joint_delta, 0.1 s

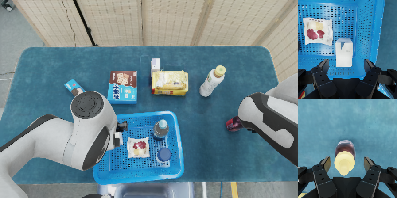R joints -3 2 -13 -140 -1 141 26, 463 -384 152, -2 -2 -100, -100 -7 2, 66. L joints 0 -17 -17 -160 -5 144 111, 361 156 154, 1 3 -100, -20 98 3, 70. Camera 239 3 854, 36 3 -93, 9 -100 1

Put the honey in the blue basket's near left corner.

R498512501503524513481460 L484484513503473476527500
